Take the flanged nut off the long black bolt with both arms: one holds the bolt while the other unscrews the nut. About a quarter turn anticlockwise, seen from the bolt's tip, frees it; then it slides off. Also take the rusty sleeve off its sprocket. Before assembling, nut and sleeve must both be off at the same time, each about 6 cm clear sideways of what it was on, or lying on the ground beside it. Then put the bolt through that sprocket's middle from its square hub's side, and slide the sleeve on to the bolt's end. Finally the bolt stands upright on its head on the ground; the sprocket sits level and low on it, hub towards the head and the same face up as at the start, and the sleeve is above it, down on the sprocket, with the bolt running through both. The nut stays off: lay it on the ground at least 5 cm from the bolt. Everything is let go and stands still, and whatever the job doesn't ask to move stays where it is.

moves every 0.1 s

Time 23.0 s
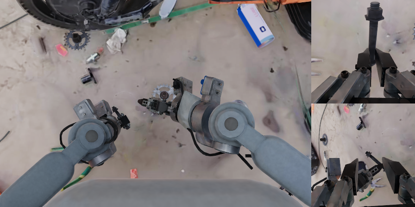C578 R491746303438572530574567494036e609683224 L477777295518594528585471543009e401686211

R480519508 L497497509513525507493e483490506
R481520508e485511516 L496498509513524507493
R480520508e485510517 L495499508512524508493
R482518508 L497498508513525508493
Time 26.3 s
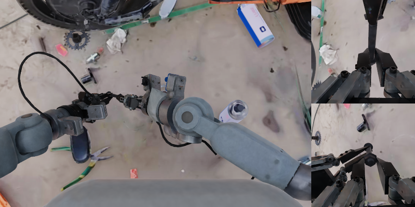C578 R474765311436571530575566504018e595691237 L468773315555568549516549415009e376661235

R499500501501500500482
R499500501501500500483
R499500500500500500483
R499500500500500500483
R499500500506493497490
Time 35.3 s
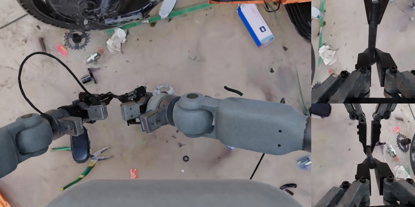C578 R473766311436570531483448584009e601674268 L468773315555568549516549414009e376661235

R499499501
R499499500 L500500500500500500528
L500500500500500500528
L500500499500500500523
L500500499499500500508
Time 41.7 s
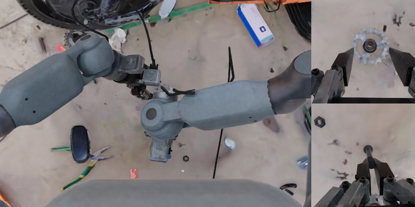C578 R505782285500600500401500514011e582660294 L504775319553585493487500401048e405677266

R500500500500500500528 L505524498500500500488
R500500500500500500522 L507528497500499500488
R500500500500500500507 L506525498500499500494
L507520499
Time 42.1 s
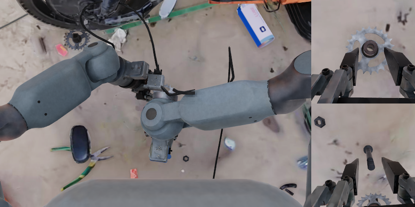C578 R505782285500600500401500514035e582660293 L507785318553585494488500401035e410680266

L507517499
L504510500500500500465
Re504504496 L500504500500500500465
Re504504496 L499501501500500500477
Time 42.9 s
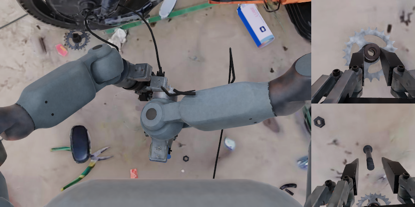C578 R505782285500600500401500514035e582661293 L509788317553584493487500401021e412681266

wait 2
R500489500 L498487501
R500479500 L496474501500498499490
R499475507 L480473502501493494490
R499477512 L464479502501490490490
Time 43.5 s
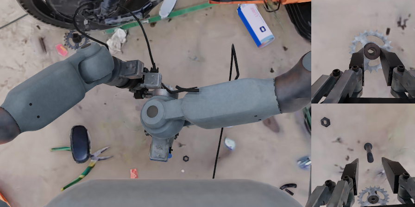C578 R505775285500600500401500513035e584658294 L503780318558581497494501400021e404678261

R501487524500502501519 L447489499500487489490
R501495533500503501519e506498499 L446489500501485487490
R504502545501505500532e503501498 L448490500501486488490e471492456
R504506548501506500523 L450492499500487489490e478493461
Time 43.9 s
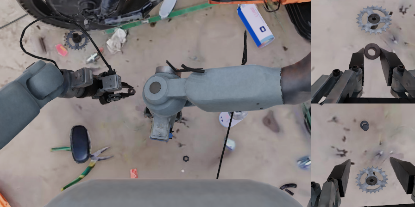C578 R506773298500600499402500517064e586656294 L482775318571570511514501401021e389674246

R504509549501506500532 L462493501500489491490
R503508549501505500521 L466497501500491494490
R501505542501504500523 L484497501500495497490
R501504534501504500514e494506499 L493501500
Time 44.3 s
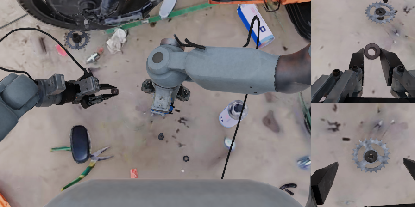C578 R508776315500600500403500523096e584656295 L471774318574565518524500403021e385672238

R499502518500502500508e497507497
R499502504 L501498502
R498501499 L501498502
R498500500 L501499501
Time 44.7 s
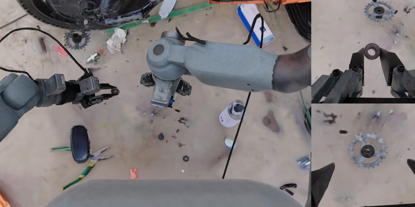C578 R508777318500600500403500525101e583658294 L472774318574565518524500403021e385672238

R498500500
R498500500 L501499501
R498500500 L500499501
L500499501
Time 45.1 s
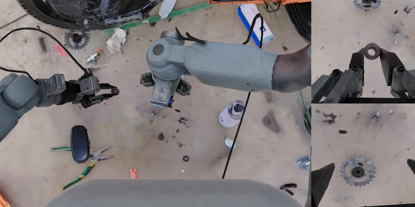C578 R508777318500600500403500524101e583658294 L472774318574565518524500403021e385672238

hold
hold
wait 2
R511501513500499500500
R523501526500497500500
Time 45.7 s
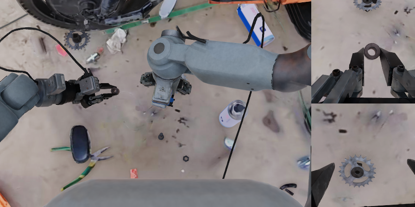C578 R509777320499600499402500522101e583657295 L472774318574565518524500403021e385672238

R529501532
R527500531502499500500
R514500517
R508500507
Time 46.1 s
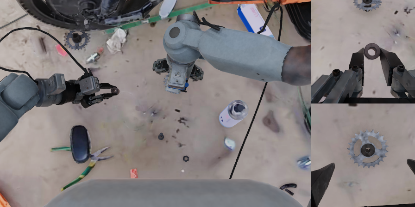C578 R517777329499600500402499521101e586655295 L472774318574565518524500403021e385672238

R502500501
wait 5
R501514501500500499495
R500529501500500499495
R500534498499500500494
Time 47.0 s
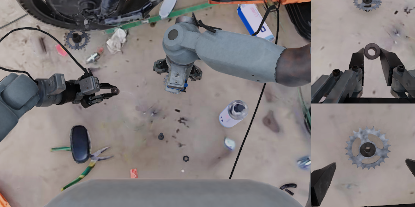C578 R517784330499600501402499520097e583658294 L472774318574565518524500403021e385672238

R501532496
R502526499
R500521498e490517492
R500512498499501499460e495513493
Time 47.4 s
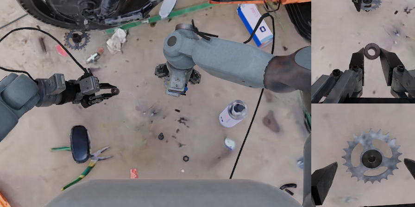C578 R518793330500600500402500520090e579663293 L472774318574565518524500403021e385672238

R499505497499502500460
R497501499500500500460
R498501498500500500460
R498501498500500500460
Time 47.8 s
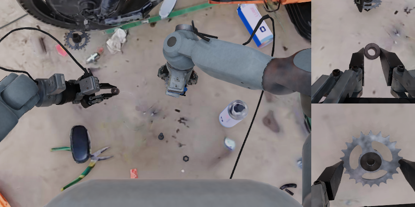C578 R518794330500600500402500521077e579664292 L472774318574565518524500403021e385672238

R498500498500500500460
R498500498
R498501499
R499501499
hold
R498501498
R499501498
R499501498
R499500499
hold
R499500498
R499500498
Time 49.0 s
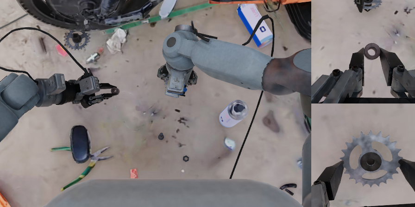C578 R517794330500600500402500520077e579664292 L472774318574565518524500403021e385671238

R499501499
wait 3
R499485498 L502500488501498497490
R499469497 L504501476502496495490
R494461488 L505505464501495495490
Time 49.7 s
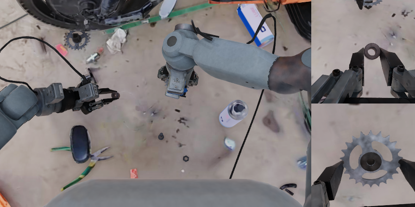C578 R518787328501600500402501521077e582662292 L472774313576561523528501404021e383671233

R489462478 L507503464501494495490
R485467461 L507502465501494495490
R484469455e519502489 L507502464501494494490
R484471453e516505489 L506503464502494494490e501500469
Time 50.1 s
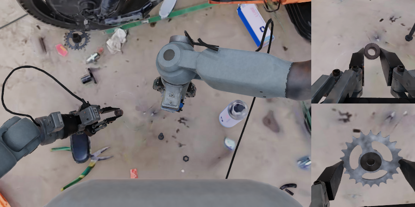C578 R514774314501600501402501521077e590659290 L475774300578554532537502407021e381669223

R482474451 L506504464502494495490e502501469
R483481451 L506503465501493494490
R485487451 L507502464501494494490
R488496453 L506504464501494495490
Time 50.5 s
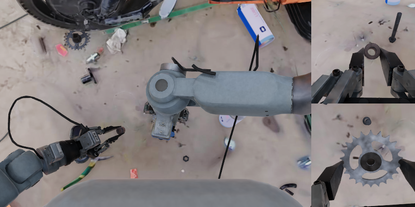C578 R507768295500600501402500521077e592662288 L477775287579546541545502411021e383669212

R489500457 L507503464501494494490
R493505473 L507504464501494494490e511505471
R496508485 L505506464501494495490e514506469
R499506496e496495506 L503505469501494496490
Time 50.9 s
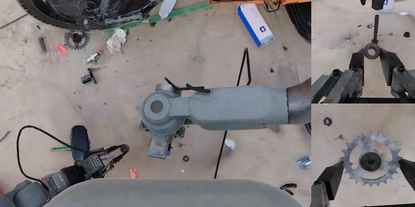C578 R505770286500600500402500521077e590665286 L480775274578538549553501415021e386670202

R499502498e497492508 L502505473501495496490
R501499502 L501503484500497498490
R500499502 L500503494
hold
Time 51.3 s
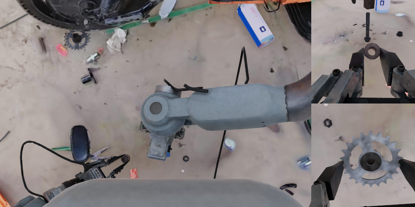C578 R505770285500600500402500520077e589663288 L480776268578536552556500417021e388671198

hold
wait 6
R500500501500500499490
R500501501500500497490
R501501501500500496490
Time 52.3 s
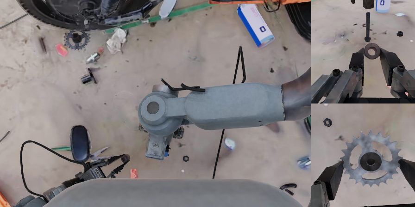C578 R505770286502600500402502520077e587663289 L480776268577536552556500417021e388671198

R501501501500500496490
R501502501e491492510
R501504501e494491510
R503504503
